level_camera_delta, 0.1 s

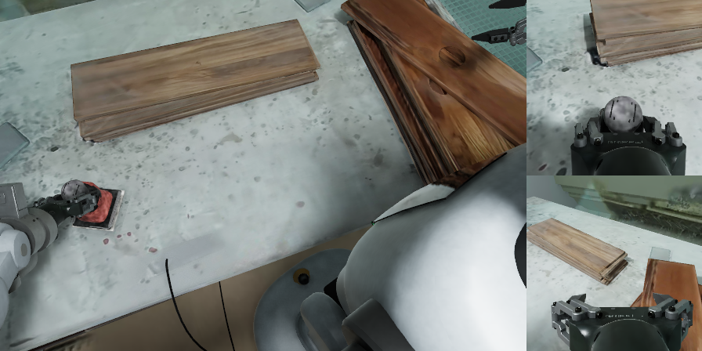R 429 494 539, -68 60 43, 56 4 83, 102. L -409 721 261, -5 78 62, 100 -1 9, 63. Camera 823, 0 92 39, 100 0 0

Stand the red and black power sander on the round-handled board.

L498489509503500501459
